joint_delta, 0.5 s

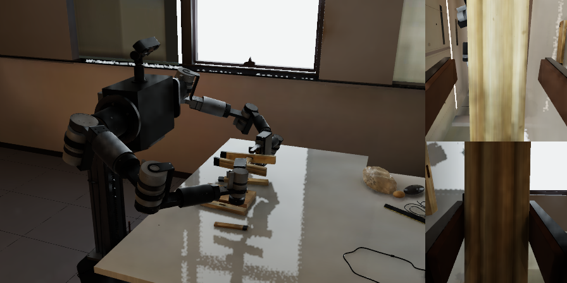R joints -19 64 7 -77 -14 -52 -7, 485 -67 189, -22 97 -2, -1 2 100, 35. L joints 21 63 6 -77 -3 -49 25, 490 72 181, -16 -99 2, -1 -2 -100, 54. Camera 948 -1676 910, -32 88 -34, 94 34 0

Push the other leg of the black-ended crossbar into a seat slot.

R500500500501500500500465 L504512497501498510507446
